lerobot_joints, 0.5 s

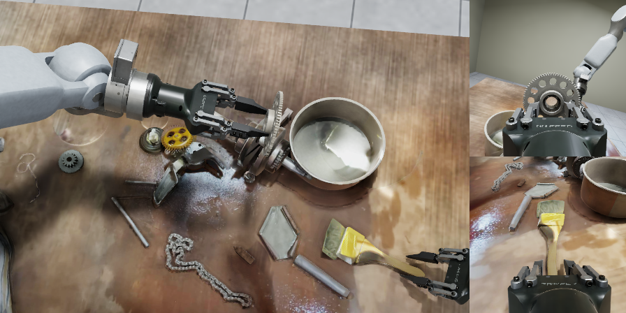R joints -153 -27 48 86 51 33 -24, 318 -303 17, 14 70 -70, 98 -20 0, 36. L joints 161 45 -78 -82 -97 -26 53, 457 1 239, 0 -99 -14, -96 -4 27, 43. Camera 99 -18 1032, 35 6 -94, 18 -98 0
{"right_j1.pos": -152.6, "right_j2.pos": -26.6, "right_j3.pos": 47.6, "right_j4.pos": 86.2, "right_j5.pos": 51.2, "right_j6.pos": 33.4, "right_j7.pos": -24.1, "right_grip.pos": 35, "left_j1.pos": 160.8, "left_j2.pos": 44.5, "left_j3.pos": -77.9, "left_j4.pos": -81.5, "left_j5.pos": -97.5, "left_j6.pos": -25.7, "left_j7.pos": 53.3, "left_grip.pos": 42}

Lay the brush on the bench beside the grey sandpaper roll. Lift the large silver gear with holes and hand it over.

{"right_j1.pos": -152.6, "right_j2.pos": -26.5, "right_j3.pos": 47.7, "right_j4.pos": 86.0, "right_j5.pos": 51.3, "right_j6.pos": 33.5, "right_j7.pos": -24.2, "right_grip.pos": 36, "left_j1.pos": 160.6, "left_j2.pos": 44.5, "left_j3.pos": -77.8, "left_j4.pos": -81.4, "left_j5.pos": -97.9, "left_j6.pos": -26.2, "left_j7.pos": 53.5, "left_grip.pos": 0}
